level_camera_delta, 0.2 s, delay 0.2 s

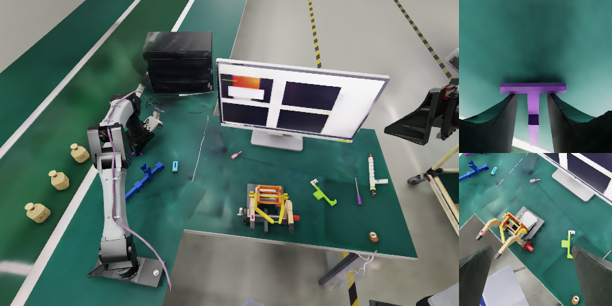R 364 393 383, -61 43 66, 79 23 57, 87. L -395 856 665, 0 100 -1, 74 -1 -67, 32. Camera 869, 0 79 61, 100 0 0

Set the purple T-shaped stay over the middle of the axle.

R500500500500500500500 L498496496501500500501
